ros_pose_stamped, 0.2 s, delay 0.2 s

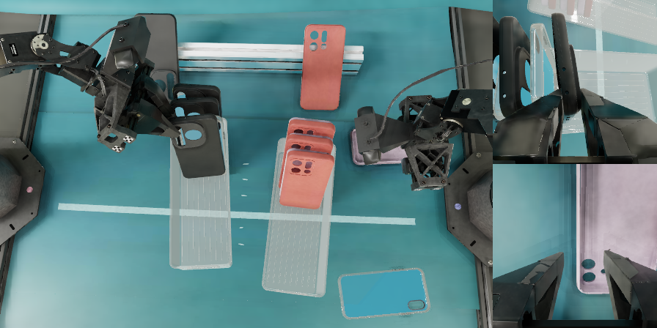R 87 -295 41, 1 -1 -100, 100 8 1, 30. L 83 105 163, -23 -73 -64, -94 1 34, 10. Camera -158 -31 790, 28 3 -96, 4 -100 -2
right_pose: {position: {x: 0.0871, y: -0.2946, z: 0.0405}, orientation: {x: 0.678, y: 0.735, z: 0.000, w: 0.005}}
right_gripper: {position: 0.0295}
left_pose: {position: {x: 0.0829, y: 0.1048, z: 0.1625}, orientation: {x: 0.685, y: -0.591, z: 0.167, w: 0.392}}
left_gripper: {position: 0.0103}

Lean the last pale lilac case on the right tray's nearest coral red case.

right_pose: {position: {x: 0.0845, y: -0.3072, z: 0.0199}, orientation: {x: 0.678, y: 0.734, z: -0.020, w: 0.013}}
right_gripper: {position: 0.0288}
left_gripper: {position: 0.0000}
